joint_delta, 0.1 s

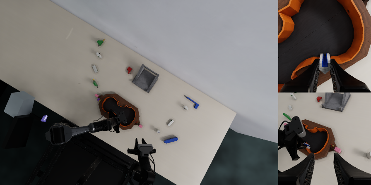R joints 6 54 -46 31 55 -26, 225 -182 244, 49 48 -73, 42 -86 -30, 34. L joints -52 108 -67 1 44 -13, 243 10 61, 14 -11 -98, -64 -77 0, 20. Camera 399 -84 1314, 7 5 -100, 50 -86 -1

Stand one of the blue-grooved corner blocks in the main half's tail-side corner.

R500500500500500500501 L499500500502500499518
